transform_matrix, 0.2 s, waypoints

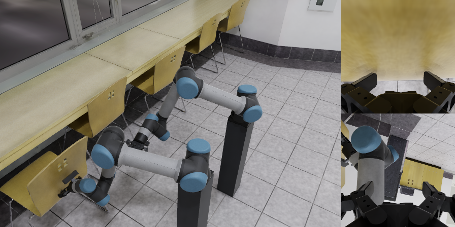R 392 381 -19, -12 92 -37, -95 -21 -21, 85. L 675 654 -196, 79 0 -61, 0 -100 0, 85. Camera -466 1230 1249, 44 -65 -62, -83 -56 0
right matrix: 0.273 -0.954 -0.122 0.392 -0.327 -0.212 0.921 0.381 -0.905 -0.211 -0.370 -0.019; gripper: 0.085
left matrix: 0.614 0.003 0.789 0.675 0.003 -1.000 0.002 0.654 0.789 0.001 -0.614 -0.196; gripper: 0.085

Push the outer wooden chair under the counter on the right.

right matrix: 0.272 -0.955 -0.122 0.392 -0.327 -0.211 0.921 0.381 -0.905 -0.210 -0.370 -0.018
left matrix: 0.609 0.000 0.793 0.702 -0.001 -1.000 0.001 0.655 0.793 -0.001 -0.609 -0.192
